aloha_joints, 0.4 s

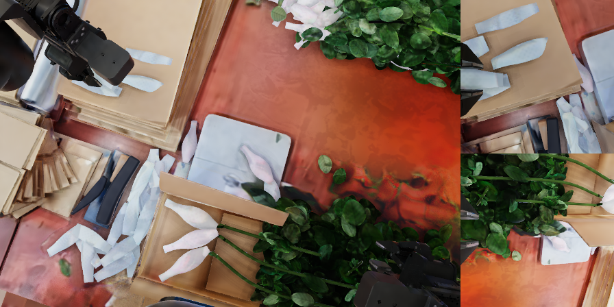R joints 39 -29 -6 -155 46 25 83, 259 -203 213, 33 37 -87, 94 -4 34, 24. L joints -26 53 -34 -90 -23 0 -89, 438 325 139, -6 -16 -98, -94 35 0, 23. Camera 191 16 1002, 19 5 -98, 27 -96 0
[-0.451, 0.921, -0.587, -1.577, -0.408, -0.004, -1.555, 0.21, 0.682, -0.509, -0.108, -2.702, 0.811, 0.434, 1.450, 0.22]

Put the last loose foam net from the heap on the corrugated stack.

[-0.622, 0.776, -0.643, -1.346, -0.468, 0.174, -1.547, 0.12, 0.682, -0.509, -0.108, -2.702, 0.811, 0.434, 1.450, 0.22]
